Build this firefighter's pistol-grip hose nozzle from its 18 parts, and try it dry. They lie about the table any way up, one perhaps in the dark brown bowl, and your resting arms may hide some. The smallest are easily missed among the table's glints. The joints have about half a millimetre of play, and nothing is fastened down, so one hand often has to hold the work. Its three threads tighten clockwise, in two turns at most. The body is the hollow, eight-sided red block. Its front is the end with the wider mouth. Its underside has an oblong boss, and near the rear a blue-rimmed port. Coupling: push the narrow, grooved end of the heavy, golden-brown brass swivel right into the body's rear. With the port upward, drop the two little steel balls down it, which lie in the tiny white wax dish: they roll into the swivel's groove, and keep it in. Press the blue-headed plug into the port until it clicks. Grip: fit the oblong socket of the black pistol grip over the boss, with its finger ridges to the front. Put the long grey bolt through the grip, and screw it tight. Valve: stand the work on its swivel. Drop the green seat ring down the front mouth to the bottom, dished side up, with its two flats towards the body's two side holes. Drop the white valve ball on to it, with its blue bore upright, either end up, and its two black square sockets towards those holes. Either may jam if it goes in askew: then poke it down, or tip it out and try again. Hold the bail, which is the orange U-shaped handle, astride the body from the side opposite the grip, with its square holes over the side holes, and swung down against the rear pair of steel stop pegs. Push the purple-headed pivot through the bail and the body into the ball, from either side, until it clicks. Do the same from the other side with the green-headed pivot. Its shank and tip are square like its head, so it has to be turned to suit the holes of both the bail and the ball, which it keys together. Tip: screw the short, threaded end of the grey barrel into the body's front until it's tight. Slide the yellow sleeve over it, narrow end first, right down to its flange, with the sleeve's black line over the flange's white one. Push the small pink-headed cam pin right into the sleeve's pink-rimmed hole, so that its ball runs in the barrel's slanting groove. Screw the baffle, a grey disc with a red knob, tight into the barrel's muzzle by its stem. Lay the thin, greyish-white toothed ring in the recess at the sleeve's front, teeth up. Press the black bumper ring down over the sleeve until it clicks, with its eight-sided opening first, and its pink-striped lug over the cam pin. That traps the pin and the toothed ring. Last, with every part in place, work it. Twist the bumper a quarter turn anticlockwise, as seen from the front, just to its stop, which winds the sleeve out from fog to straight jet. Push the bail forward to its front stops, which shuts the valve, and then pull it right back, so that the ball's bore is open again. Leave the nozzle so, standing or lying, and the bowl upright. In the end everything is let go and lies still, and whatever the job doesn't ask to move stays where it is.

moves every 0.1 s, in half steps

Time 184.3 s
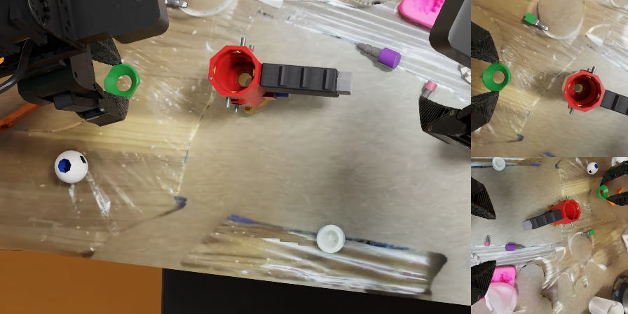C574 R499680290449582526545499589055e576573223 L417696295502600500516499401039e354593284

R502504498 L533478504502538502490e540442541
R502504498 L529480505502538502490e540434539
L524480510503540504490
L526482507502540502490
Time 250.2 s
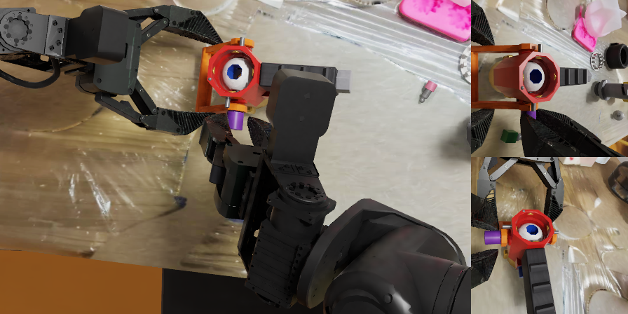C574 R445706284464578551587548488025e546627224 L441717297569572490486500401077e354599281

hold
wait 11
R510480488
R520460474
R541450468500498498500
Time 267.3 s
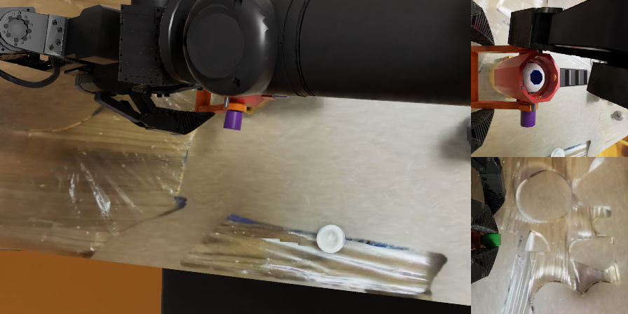C574 R449705309504597525599499485016e524614272 L441717297569572490486500401077e354599281

R498508480e499490508 L500498510
R498508476 L500496512
R497510472496496499490 L501496514
R497510474496496499490 L501496514
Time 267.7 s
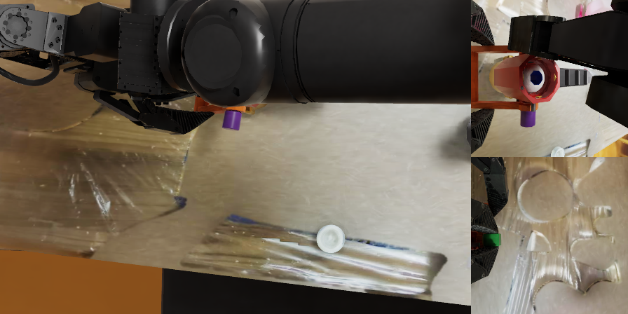C574 R449705308505596526599499485016e524612273 L441717297569572489486499401077e354599281

R498510480 L501496514
R499508486 L502498510
R501506492 L501500506
R501506496 L502500502
R502504500 L502500500
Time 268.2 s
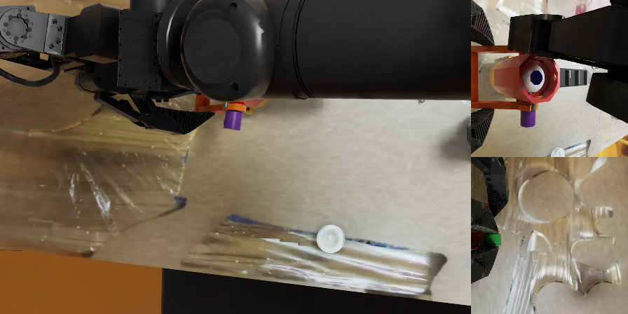C574 R449705308505597525599499486016e524612273 L441717297569572490486500401077e354599281

R502504498e498488511
R502504498e500488510
R502504500
R502504498
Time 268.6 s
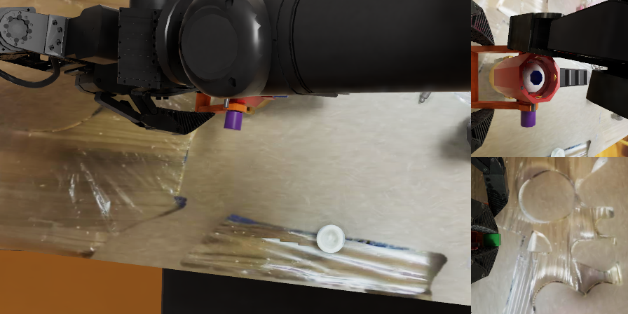C574 R449706308505597524599499487016e524610275 L441717297569572490486500401077e354599281

R502504498
R502504498
R502504498
R502504498
R502504498498500500514
R502504498498500500509
R502504500500500500507
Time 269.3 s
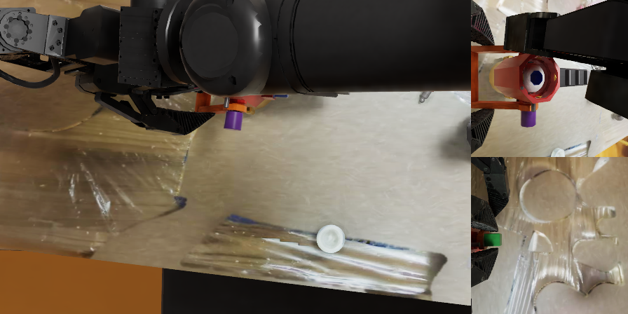C574 R449706308504597524599499487023e524610275 L441717297569572491486500401077e354599281

hold
hold
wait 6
R501474494
R499448486
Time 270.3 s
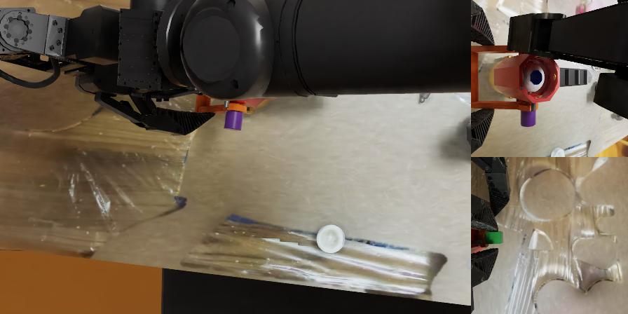C574 R449703307505597524599498486024e526609275 L441717297569572490486500401077e354599281

R514432477498490500506
R532432474498482500506e551444513
R555448478498474498510e563432511
R563464480497464496507
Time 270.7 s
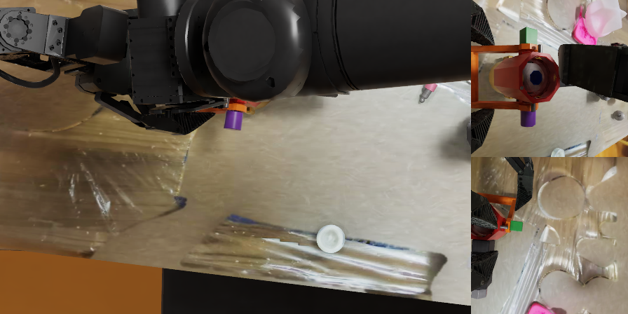C574 R454694301502597522600498499030e534602276 L441717297569572490486500401078e354599281

R547480491499478496505
R541486492499480496506
R541488482495468497500
R552488486495462495506e533444502
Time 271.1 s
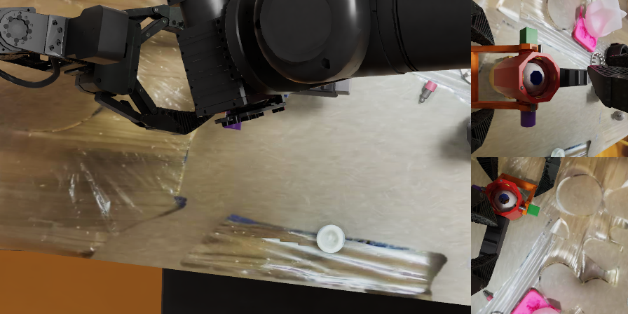C574 R464691297499598519597496523038e542593275 L441717297569572491486500401078e354599281

R551488491497462494500e529446503
R547490491497462494505
R545490492497462496500
R543492492497462496500
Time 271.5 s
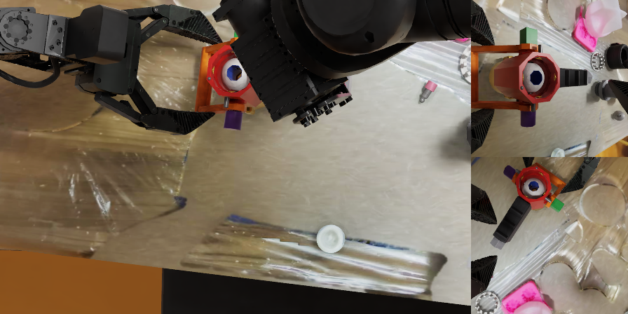C574 R473690294497599515587495549043e547585275 L441717297569572491486500401078e354599281

R543492492497462494500
R541494490497462494505
R541494492497464496500
R541496490495462497506
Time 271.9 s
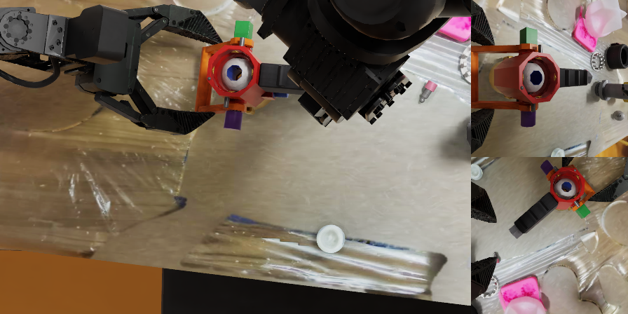C574 R482690291496599511570495571047e550579274 L441717297569572491486500401078e354599281

R541496490495462495500
R539496489497462494500
R538498487497462496500
R542500484495462497500
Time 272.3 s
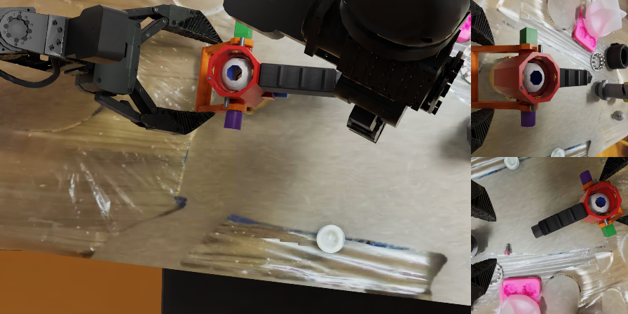C574 R490690288496600506547496588050e551576273 L441717297569572491486500401078e354599281

R544500486495462495500
R546500485497462494500
R546502483497462496500
R553506478495462495500
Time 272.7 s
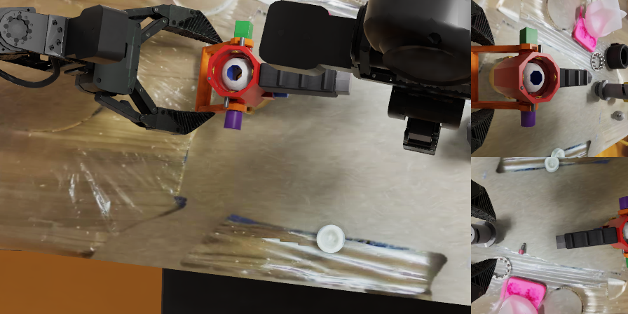C574 R499692285498600503521498598050e555572271 L441717297569572491486500401078e354599281

R555508478495466495500
R538504485497478496500
R530508488498486498500
R525510491498488498500
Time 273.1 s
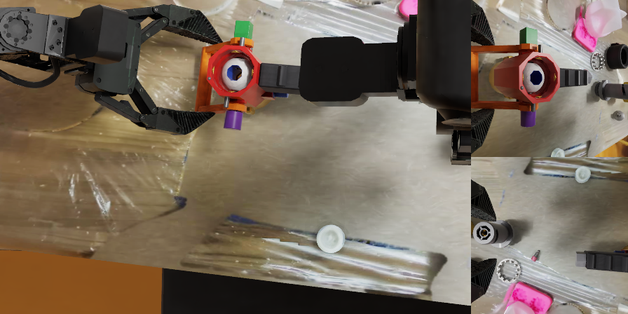C574 R507694282500600500505500600050e558569268 L441717297569572491486500401078e354599281

R528512487498490498500
R521508492500490500500
R519506492500492498500
R513504495
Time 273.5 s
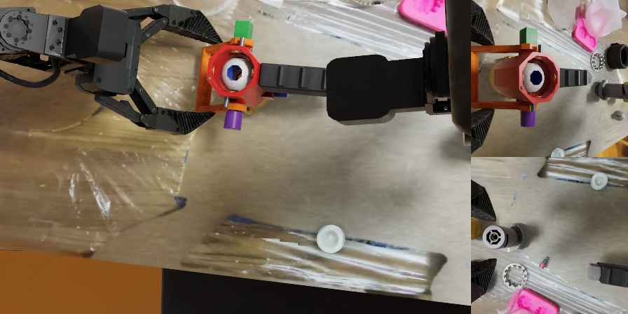C574 R511696280501600499499501600050e559568267 L441717297569572491486500401078e354599281

R509504496500494500500
R509504496500494500500
R513504495500494500500
R508504497
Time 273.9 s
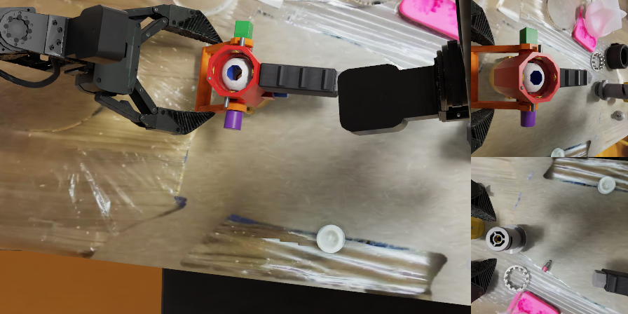C574 R513697279501600499495501600050e560568266 L441717297569572491486500401078e354599281

R504500497
R498498502
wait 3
R501514504500502498500
R501528504502506498500
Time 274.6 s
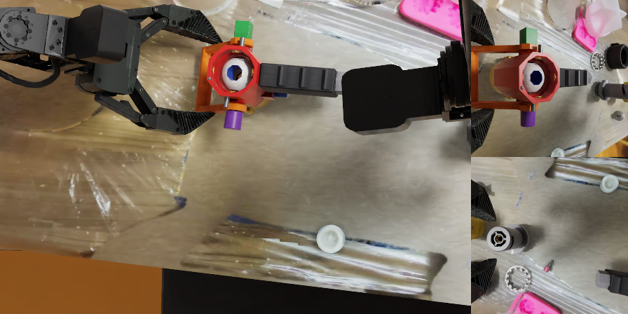C574 R514699280502600500496500600050e559568266 L441717297569572491486500401078e354599281

R500528500
R499524494
R498522498
R498520500
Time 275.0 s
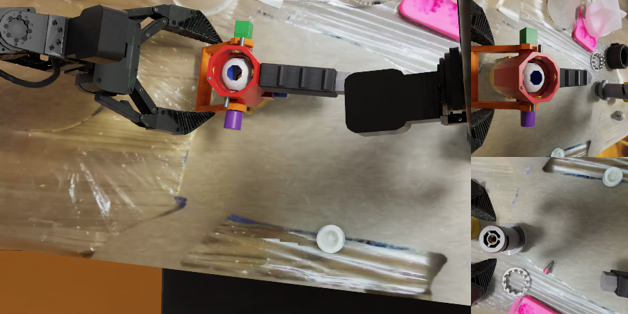C574 R514703279502600500498501600050e558572268 L441717297569572491486500401078e354599281

R498512500
R498510500
R496512503
R498516502
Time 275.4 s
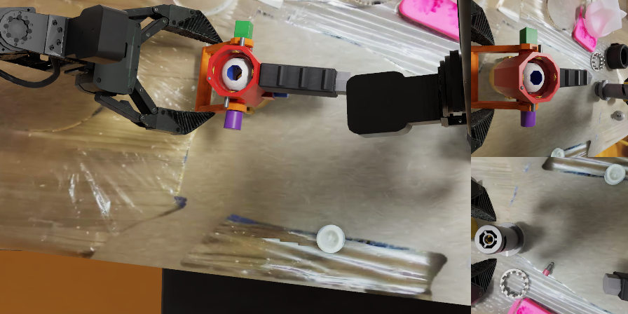C574 R514706279502600499498501600050e557573268 L441717297569572491486500401078e354599281

R498514500
R498508500500502500460
R498504500500502500460
R498502500500500500460
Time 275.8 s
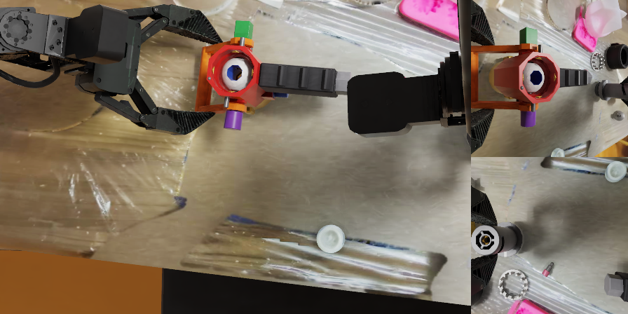C574 R514707279502600499499501600037e557574269 L441717297569572491486500401078e354599281

R498500500500500500463
R498500500500500500463
R498502500500500500463
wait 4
R496474501
R494446501500498500490
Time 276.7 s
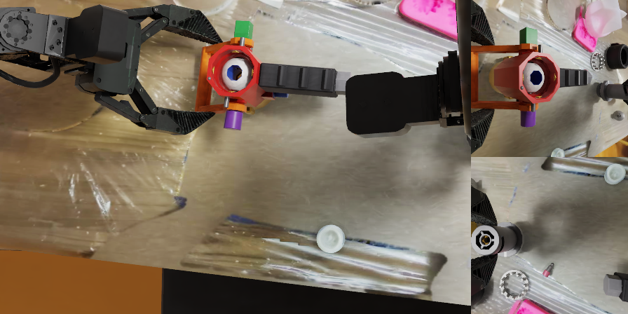C574 R514704279502600499498501600037e556572269 L441717297569572491486500401078e354599281

R468422512500484502490
R447416520502470502490
R438428526504462499490
R443446523502460500490
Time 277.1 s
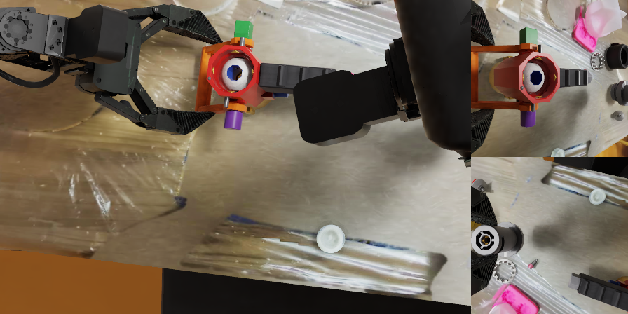C574 R504690281502600499479501598037e553562273 L441717297569572491486500401078e354599281

R447460522500458500490
R454468517500460500490
R460474514502460500490
R462476513502460500490
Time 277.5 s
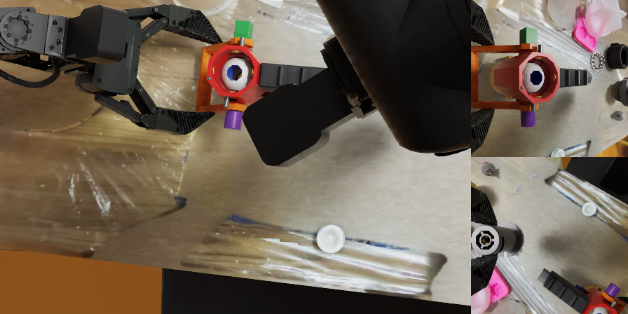C574 R495684284502600499452501588037e544554279 L441717297569572491486500401078e354599281

R465478510500460498490
R466480512500460498490
R468484512500462498490
R468484514502462500490
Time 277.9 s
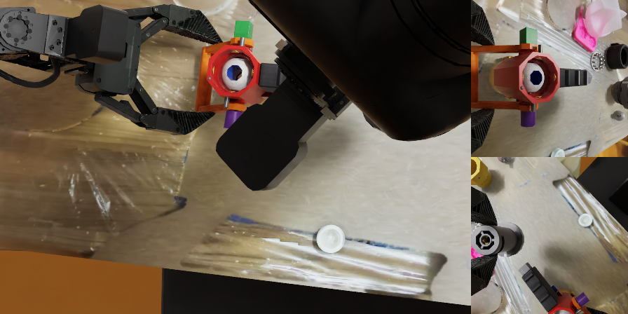C574 R488681285502600499430502571037e535548283 L441717297569572491486500401078e354599281

R470486514502462500490
R472486513500462498490
R472488513500462498490
R470488516502460500490e469482506
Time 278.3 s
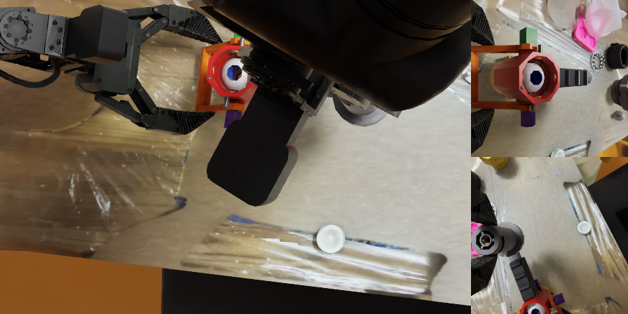C574 R481679287502600499413502549037e528542284 L441717297569572491486500401078e354599281

R472490513502460500490
R470490512500462500490
R470490514500464498490
R470490516502464498490
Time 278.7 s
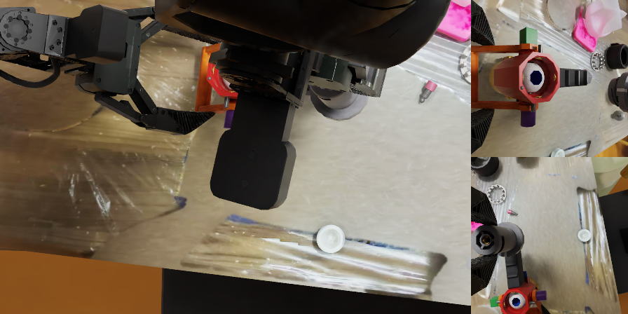C574 R476677289503600499403503524037e522540286 L441717297569572491486500401078e354599281

R464492515502462500490e485504505
R464492513500460500490e491510506
R461496509498462502490
R461496511500464502490
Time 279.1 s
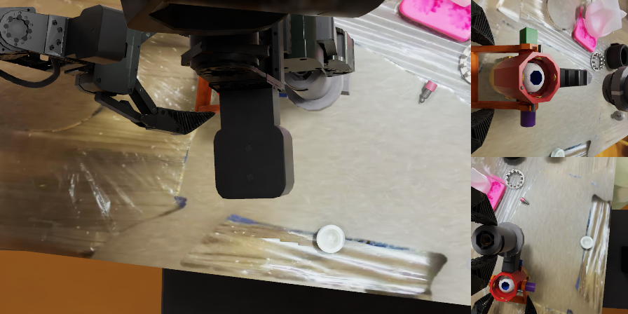C574 R469676291503600500400503496037e518541287 L441717297569572491486500401078e354599281

R459496512500462500490
R457496512500462500490e488524510
R454498515500462502490e494534513
R450502507498464502490
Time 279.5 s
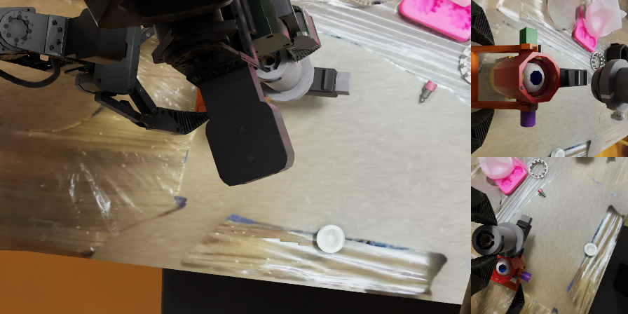C574 R462675293503600501405503469037e514544289 L441717297569572491486500401078e354599281

R447506510498462500490
R443508513498464502490e470540516
R461506509500478502490e500546512
R468512502498488502490
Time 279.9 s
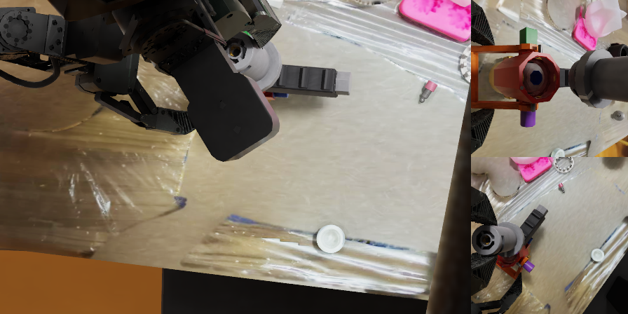C574 R454676296503600501413503450037e510550291 L441717297569572491486500401078e354599281

R471516499498488502490
R472516503498488502490e496544509
R478514500498490500490e507550507
R478512500498494502490
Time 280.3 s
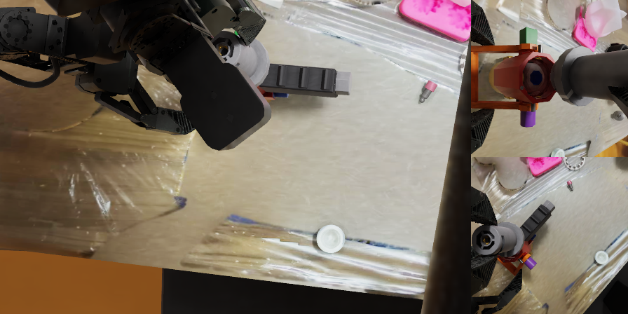C574 R451679297503600501417503444037e509556292 L441717297569572491486500401078e354599281

R479510498498494502490
R482508499498494502490e503536504
R482508501500494500490e507542503
R481510497498496502490
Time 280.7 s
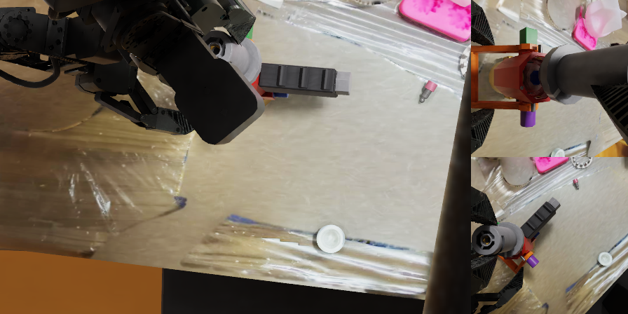C574 R448681297503600501420503440037e509562293 L441717297569572491486500401078e354599281

R485506497
R491502498
R493500497
R493498497
R493498497
R493498497
R495498497
R495498497
R496500499
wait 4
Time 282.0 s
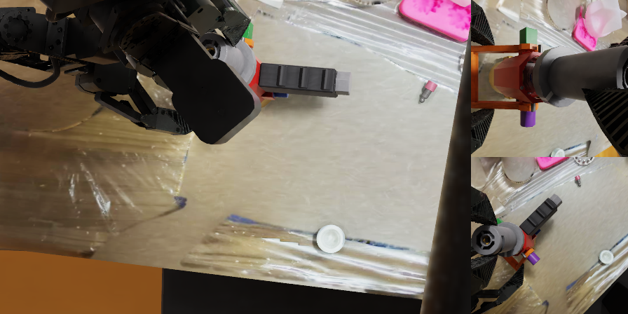C574 R447681297503600501421502439037e508563293 L441717297569572491486500401078e354599281

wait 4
R500502500500498502490
R500504500501494506490
R502502500501496504490e522516498
R504500497e516514499
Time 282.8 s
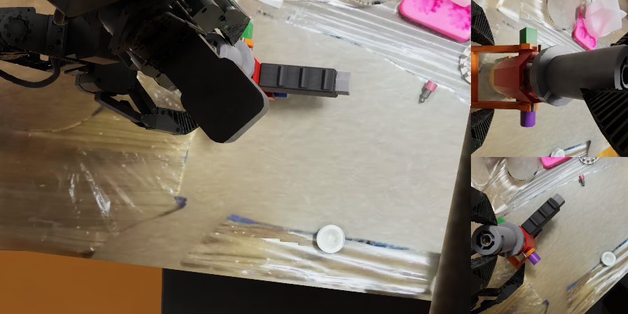C574 R446681297500600501422501437037e510564293 L441717297569572491486500401078e354599281

hold
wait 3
R502502502
R502504500500500502490
R502508500
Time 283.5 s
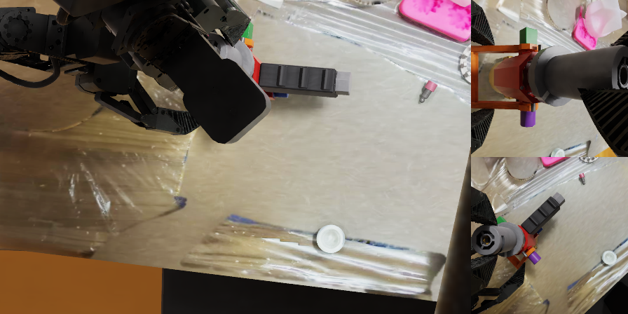C574 R446682297499600501422500437037e511566293 L441717297569572491486500401078e354599281

R502510498e514528497
R502512498e514534497
R497512496
R500512498
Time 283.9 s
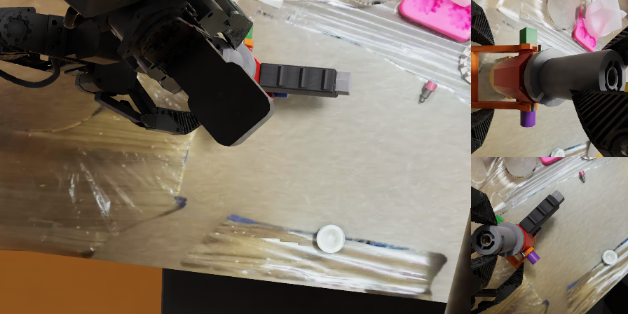C574 R446684297499600501422500437037e513570292 L441717297569572491486500401078e354599281

R500512500
R500512500e506524497
R502510500e509528496
R500506500
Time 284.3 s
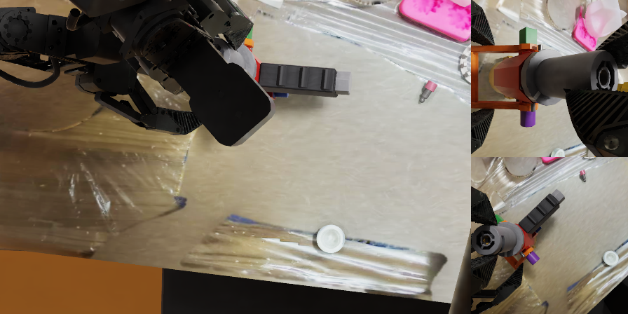C574 R446685297499600501422500437037e514573292 L441717297569572491486500401078e354599281

R500500500
hold
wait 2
R500500500500524500490
R502502500500546500490
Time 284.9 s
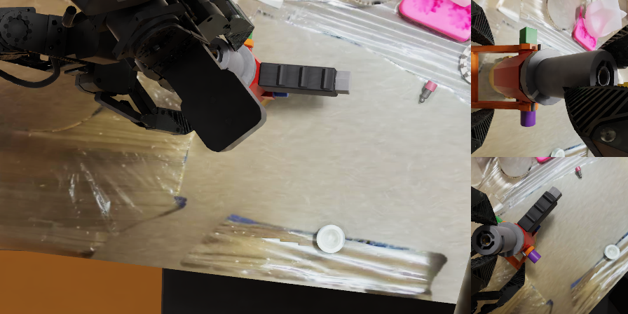C574 R446685297500600501416500446037e516575291 L441717297569572491486500401078e354599281

R502502500498556502490
R502502500498556502490
R502502500498556502490
R502502498500556502490
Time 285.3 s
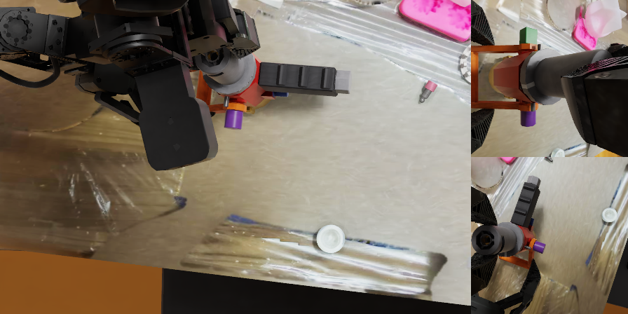C574 R447685297499600501401499484037e522580289 L441717297569572491486500401078e354599281

R502502498500556500490
R502502498498556500490
R502502498498556502490
R501502496498556502490
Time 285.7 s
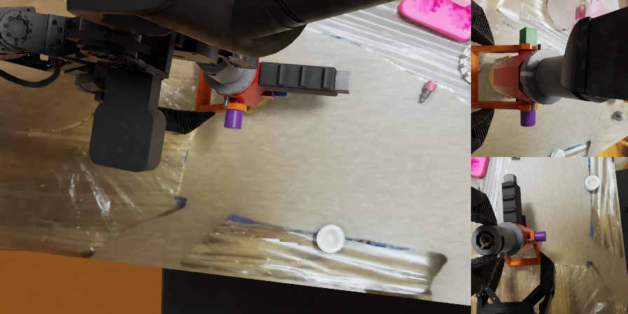C574 R447685297499600501403499526038e526586286 L441717297569572491486500401078e354599281

R501502496498554502490
R499502496500554502490
R499502496500556502490e489526494
R499502496498556502490e483526497
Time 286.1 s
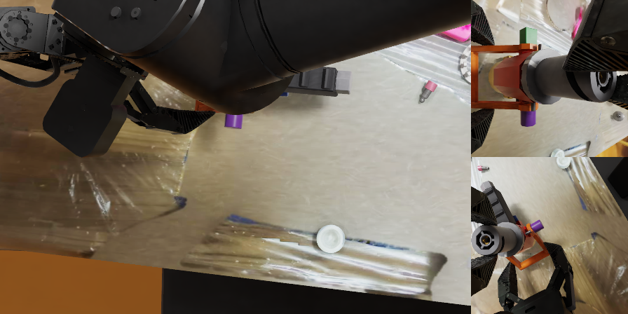C574 R448686297499600502422498562038e525592285 L441717297569572491487500401078e354599281

R497502496498554500490
R497502494498554500490
R495502495500538502490
R495502495500522502490
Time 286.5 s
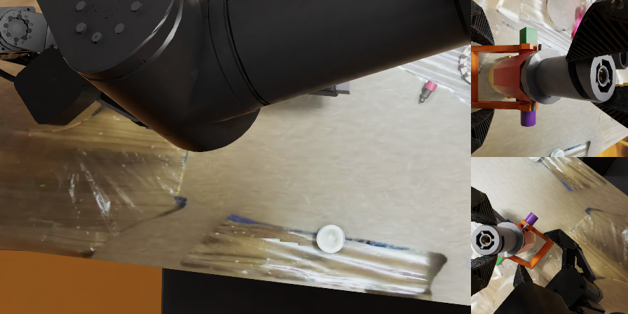C574 R448686297499600501446498584038e522598283 L441717297569572491487500401078e354599281

R495502497500508500490
R495502497
R496500499
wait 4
Re496474513
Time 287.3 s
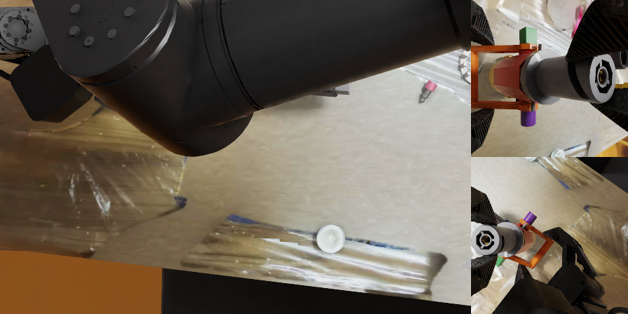C574 R448686297499600501448499585038e521597284 L441717297569572491486500401078e354599281

Re488450525
Re483436530
Re479432528
Re476430525
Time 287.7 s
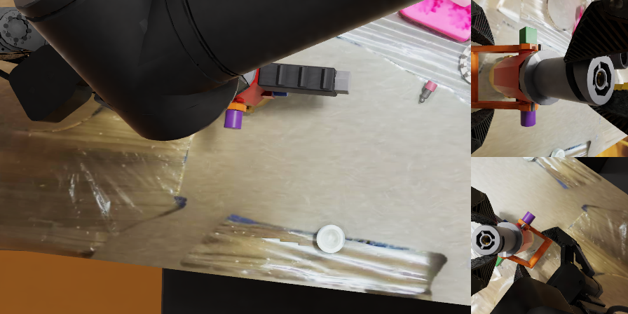C574 R447686297499600501448498586038e517586289 L441717297569572491486500401078e354599281

Re473430521
Re471430518
Re468432514
Re465432510
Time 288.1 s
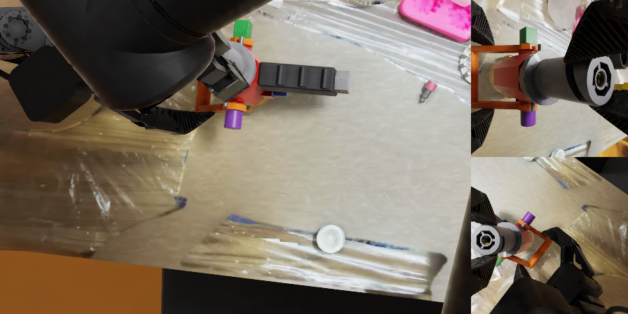C574 R447686297499600501448498585038e511573292 L441717297569572491486500401078e354599281

Re463432507
Re458434504
Re455436500
Re463450499
